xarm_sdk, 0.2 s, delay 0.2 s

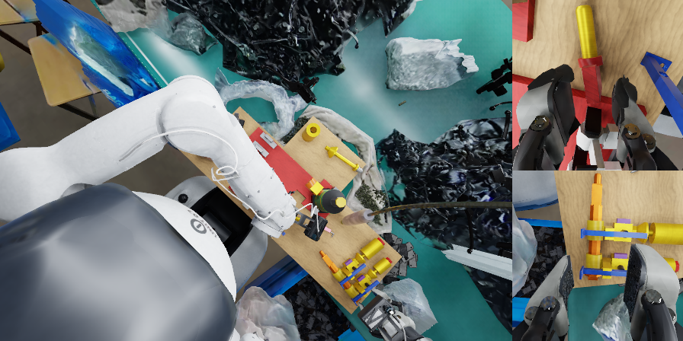R 242 -433 256, 4 50 -87, 100 -9 0, 42. L 257 -156 92, 8 -26 -96, -96 -27 -1, 28. Camera 241 -31 985, 6 6 -100, 69 -73 0
right.set_servo_cartesian([242.2, -433.3, 256.2, 180.0, -30.0, 84.9])
right.set_gripper_position(295)
left.set_servo_cartesian([256.9, -156.3, 91.8, -179.6, -15.5, -74.7])
left.set_gripper_position(200)

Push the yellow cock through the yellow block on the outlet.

right.set_servo_cartesian([242.1, -433.3, 256.3, 180.0, -30.0, 84.8])
right.set_gripper_position(305)
left.set_servo_cartesian([258.1, -157.5, 81.8, -179.4, -15.5, -74.7])
